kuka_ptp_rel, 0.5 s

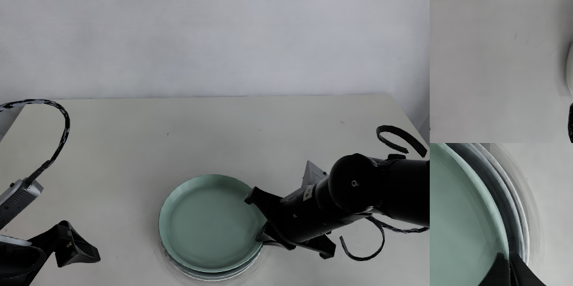R joints 32 94 -47 31 28 32, 257 -68 56, 19 44 -88, -36 -80 -48, 4. L joints 5 59 -24 -40 49 -1, 181 212 81, 25 -41 -88, 45 -75 48, 93. Camera 17 -1 509, 70 2 -71, 2 -100 -1

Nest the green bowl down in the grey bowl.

R: PTP_REL {A1 -0.03, A2 -0.03, A3 0.15, A4 0.32, A5 -0.31, A6 -0.02}
R: GRIP(17.6)
L: GRIP(93.8)
